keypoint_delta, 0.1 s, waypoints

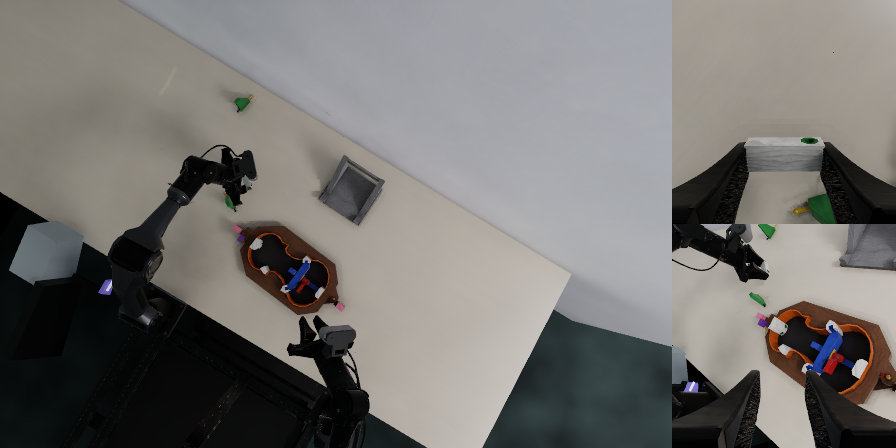R -67 1030 -149, -41 64 65, 83 56 -2, 32. L -277 1240 237, 29 95 8, 22 1 -98, 53. Camera 1314, -1 100 8, 100 1 0

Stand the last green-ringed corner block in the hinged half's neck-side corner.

R481499525483486496483501494 L516475476506494540529493461
